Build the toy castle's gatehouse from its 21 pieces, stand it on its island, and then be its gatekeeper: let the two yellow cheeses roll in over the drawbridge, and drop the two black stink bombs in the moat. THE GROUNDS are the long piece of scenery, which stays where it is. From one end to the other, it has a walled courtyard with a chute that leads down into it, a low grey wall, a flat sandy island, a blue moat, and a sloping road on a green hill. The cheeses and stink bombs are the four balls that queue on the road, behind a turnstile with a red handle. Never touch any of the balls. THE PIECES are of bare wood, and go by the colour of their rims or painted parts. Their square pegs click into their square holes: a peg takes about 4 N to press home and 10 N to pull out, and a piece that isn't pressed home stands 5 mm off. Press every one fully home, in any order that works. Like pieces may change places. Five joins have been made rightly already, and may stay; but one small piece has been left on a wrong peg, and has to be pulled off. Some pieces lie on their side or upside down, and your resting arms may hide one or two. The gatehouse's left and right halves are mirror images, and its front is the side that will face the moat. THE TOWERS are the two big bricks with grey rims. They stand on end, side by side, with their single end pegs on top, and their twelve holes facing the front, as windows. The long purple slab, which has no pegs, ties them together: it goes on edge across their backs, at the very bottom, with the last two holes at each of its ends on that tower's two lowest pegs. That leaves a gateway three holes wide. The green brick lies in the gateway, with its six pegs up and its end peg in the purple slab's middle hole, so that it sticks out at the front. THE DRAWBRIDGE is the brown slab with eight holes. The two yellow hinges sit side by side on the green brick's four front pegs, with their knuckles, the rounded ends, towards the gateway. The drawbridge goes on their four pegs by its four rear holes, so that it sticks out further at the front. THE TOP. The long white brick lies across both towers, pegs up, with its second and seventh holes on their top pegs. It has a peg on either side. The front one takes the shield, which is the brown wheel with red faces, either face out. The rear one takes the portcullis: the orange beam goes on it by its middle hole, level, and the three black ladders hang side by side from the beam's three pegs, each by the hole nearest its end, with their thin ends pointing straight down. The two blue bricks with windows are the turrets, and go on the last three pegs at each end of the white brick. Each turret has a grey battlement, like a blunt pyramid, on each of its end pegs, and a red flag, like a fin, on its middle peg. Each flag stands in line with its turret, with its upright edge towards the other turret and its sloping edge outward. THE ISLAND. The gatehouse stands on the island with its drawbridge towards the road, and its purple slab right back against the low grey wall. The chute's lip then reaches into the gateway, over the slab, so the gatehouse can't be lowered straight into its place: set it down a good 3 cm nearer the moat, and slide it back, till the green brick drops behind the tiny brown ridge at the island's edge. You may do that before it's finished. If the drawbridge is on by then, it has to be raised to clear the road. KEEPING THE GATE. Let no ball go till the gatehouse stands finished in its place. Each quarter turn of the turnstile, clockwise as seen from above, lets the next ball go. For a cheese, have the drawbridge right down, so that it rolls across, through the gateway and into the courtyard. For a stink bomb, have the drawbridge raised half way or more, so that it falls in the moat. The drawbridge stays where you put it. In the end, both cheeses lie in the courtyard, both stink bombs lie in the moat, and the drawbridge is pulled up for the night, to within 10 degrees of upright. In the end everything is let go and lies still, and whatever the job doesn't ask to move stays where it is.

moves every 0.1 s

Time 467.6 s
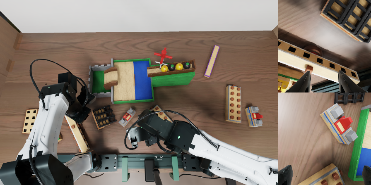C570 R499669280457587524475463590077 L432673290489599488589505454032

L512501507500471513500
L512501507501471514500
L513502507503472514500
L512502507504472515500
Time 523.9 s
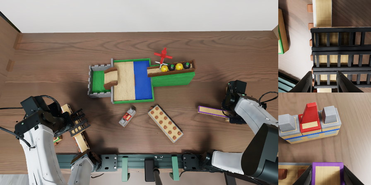C570 R621686290568572486480500402031 L417672281490599514586502552028

hold
hold
hold
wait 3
R500503499
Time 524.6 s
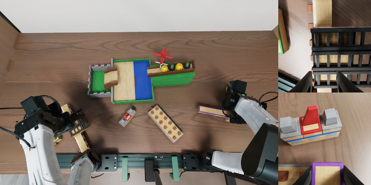C570 R621686291569571486479500402031 L417672281490599514586502552028

R500506500
R500507499500501500490
R500508499
R500505499
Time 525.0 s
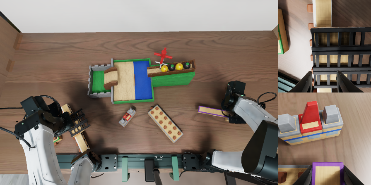C570 R621688291569571485479500402031 L417672281490599514586502552028

R500503499
hold
hold
R499503500
R499505500501500499490
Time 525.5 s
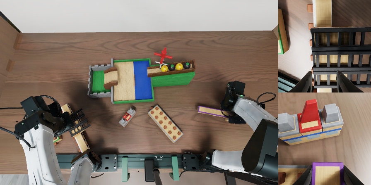C570 R621689291569571485479501402031 L417672281490599514586502552028

R499504500
R498501499
hold
hold
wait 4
